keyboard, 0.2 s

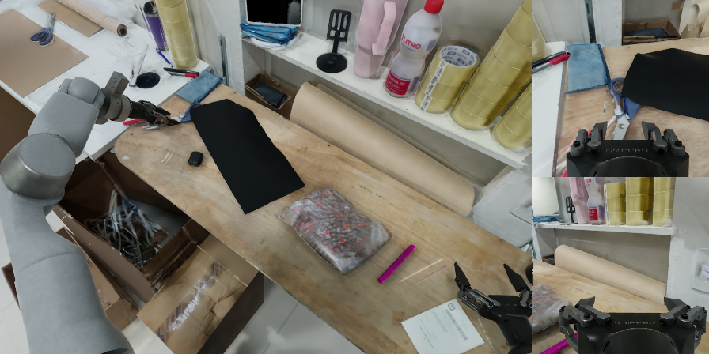R 450 684 238, 1 26 97, 100 3 -1, 102. L -300 787 754, 52 71 47, 67 0 -74, 53. Camera 820, 0 83 55, 100 0 0

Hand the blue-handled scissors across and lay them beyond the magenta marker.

L> d2 f6 w1 x1
